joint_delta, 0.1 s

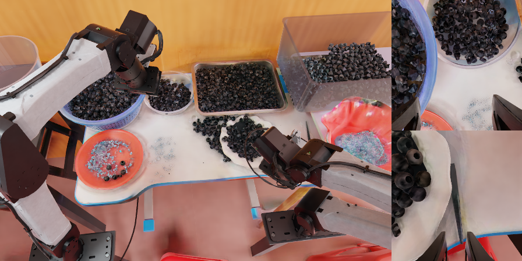R joints 38 49 23 -51 20 76, 152 -258 35, 38 -13 -91, -62 -77 -15, 18. L joints -33 104 98 -61 -7 -16, 368 89 179, 38 -10 -92, -27 -96 0, 59. Camera -110 5 708, 52 -6 -85, -11 -99 1

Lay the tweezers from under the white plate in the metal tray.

R484533502512496494499 L500500500500500500501
